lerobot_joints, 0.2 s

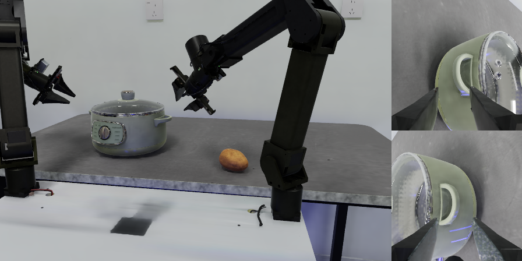R joints 47 79 55 -12 6 68, 302 -20 175, 61 50 -61, -17 -67 -72, 33. L joints 37 104 85 -64 56 26, 375 388 168, 51 -65 -56, -13 -71 70, 33. Camera -632 -220 343, 95 16 -25, 17 -99 0
{"right_j1.pos": 46.7, "right_j2.pos": 78.9, "right_j3.pos": 54.7, "right_j4.pos": -12.0, "right_j5.pos": 6.5, "right_j6.pos": 67.9, "right_grip.pos": 38, "left_j1.pos": 36.8, "left_j2.pos": 104.5, "left_j3.pos": 84.8, "left_j4.pos": -63.6, "left_j5.pos": 56.2, "left_j6.pos": 26.4, "left_grip.pos": 38}

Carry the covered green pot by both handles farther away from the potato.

{"right_j1.pos": 46.9, "right_j2.pos": 79.2, "right_j3.pos": 54.4, "right_j4.pos": -13.7, "right_j5.pos": 6.2, "right_j6.pos": 67.8, "right_grip.pos": 39, "left_j1.pos": 36.7, "left_j2.pos": 104.6, "left_j3.pos": 84.3, "left_j4.pos": -64.7, "left_j5.pos": 56.7, "left_j6.pos": 26.4, "left_grip.pos": 39}
